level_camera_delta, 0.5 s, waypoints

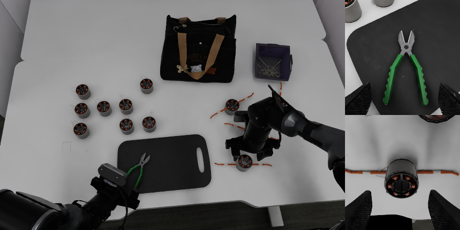R 207 828 269, -1 98 -18, 100 1 -2, 63. L -144 855 203, 33 72 61, 88 0 -48, 72. Camera 897, -1 90 44, 100 1 0

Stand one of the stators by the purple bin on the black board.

R501503502500500499501 L501501499500500500499
